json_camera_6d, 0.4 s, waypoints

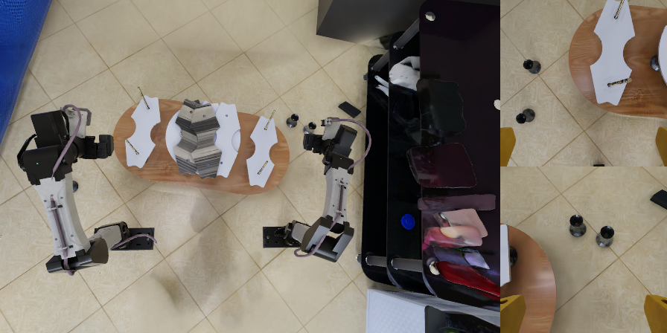R 261 -107 1147, -9 -43 90, 99 5 12, 82. L -466 -75 892, -10 -27 96, 99 4 11, 94. Camera 1370, 12 -24 -96
{"right": {"position": [0.261, -0.107, 1.147], "rotation": [0.096, -0.899, -0.426, 0.992, 0.050, 0.119], "gripper": 0.082}, "left": {"position": [-0.466, -0.075, 0.892], "rotation": [0.072, -0.963, -0.259, 0.993, 0.045, 0.111], "gripper": 0.094}}

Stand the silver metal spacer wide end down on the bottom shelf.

{"right": {"position": [0.274, -0.107, 1.295], "rotation": [0.150, -0.799, -0.583, 0.984, 0.064, 0.165], "gripper": 0.067}, "left": {"position": [-0.466, -0.075, 0.892], "rotation": [0.072, -0.963, -0.259, 0.993, 0.045, 0.111], "gripper": 0.094}}
